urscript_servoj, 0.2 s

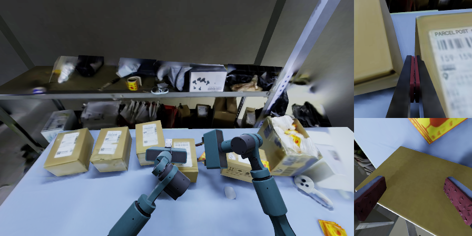R joints 138 -117 78 79 9 -88 -74, 600 -95 76, 34 54 -77, -91 -3 -42, 67. L joints -97 -130 141 -87 58 78 -37, 605 38 95, 70 -5 -71, -7 -100 0, 0. Base. Camera 206 3 665, 74 0 -68, 1 -100 0
servoj([2.4071, -2.0336, 1.3528, 1.3852, 0.1530, -1.5417, -1.2981]) # right
rq_move(57) # right
servoj([-1.6994, -2.2655, 2.4675, -1.5100, 1.0058, 1.3693, -0.6491]) # left
rq_move(255) # left
set_base([0.000, 0.000, 0.0000])

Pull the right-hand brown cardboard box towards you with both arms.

servoj([2.3712, -2.0397, 1.3395, 1.4317, 0.1396, -1.5584, -1.2977]) # right
rq_move(61) # right
servoj([-1.6626, -2.2577, 2.5046, -1.5401, 1.0234, 1.3852, -0.6504]) # left
